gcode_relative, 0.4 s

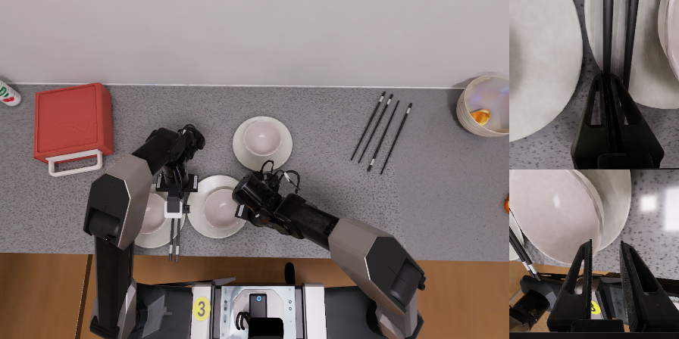R 250 27 93, 9 37 -93, -24 -89 -38, 21. L 311 220 40, -26 13 -96, -2 99 14, 5. Camera 151 11 843, 28 0 -96, 1 -100 1

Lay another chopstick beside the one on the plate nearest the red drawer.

T1 G91 G1 X0.0 Y0.3 Z0.1 A0.0 B0.0 C0.0 S22.0
T2 G91 G1 X0.2 Y0.0 Z0.5 A-0.2 B-0.5 C0.1 S17.3
